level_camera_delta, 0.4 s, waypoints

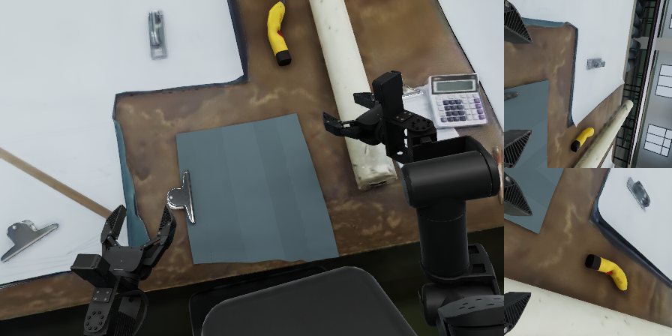R 211 721 384, -42 63 65, 84 0 54, 88. L -225 706 143, 9 30 95, 98 -19 -3, 99. Camera 859, 0 95 30, 100 0 0

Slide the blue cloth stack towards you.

R440512510494489494482 L507512459495504479491
